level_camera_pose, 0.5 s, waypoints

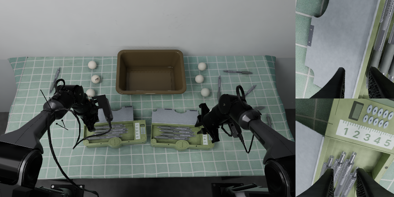R 211 781 239, -25 97 -4, 23 2 -97, 22. L -195 779 283, 15 99 7, 31 3 -95, 22. Camera 871, 1 91 43, 100 -1 0
R553695310475597496523502403022 L451695321515599507531503405022

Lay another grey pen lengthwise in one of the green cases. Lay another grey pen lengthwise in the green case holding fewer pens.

R575694312482598494557505418027 L435694334514598514558503419027
